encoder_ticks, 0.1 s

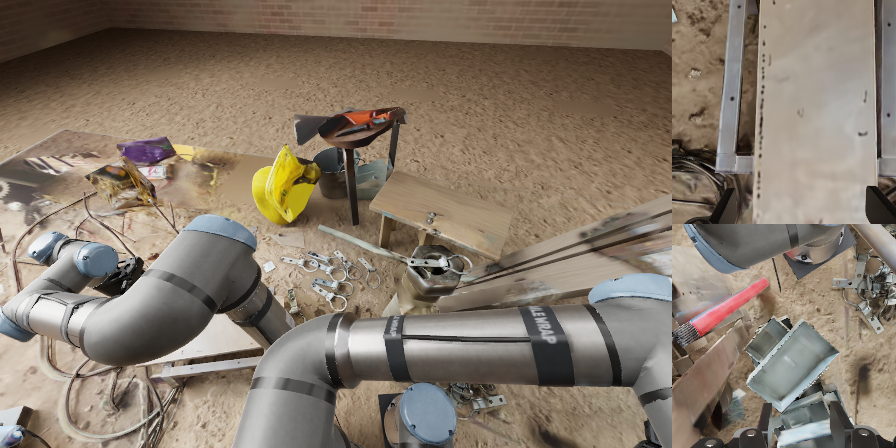R joints 169 -55 -101 -114 90 200, -173 -345 549, 0 0 -100, 85 -52 0, 44. L joints -20 -108 -92 -83 83 153, 342 604 301, 4 -26 -97, -99 -12 0, 88. Camera -114 27 1090, 68 -2 -73, -5 -100 -3
3971,1419,896,756,3071,4325,44,1816,818,1003,1099,2992,3793,88

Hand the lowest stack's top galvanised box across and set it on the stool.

3931,1442,676,954,3071,4549,44,1816,818,1003,1099,2992,3793,88
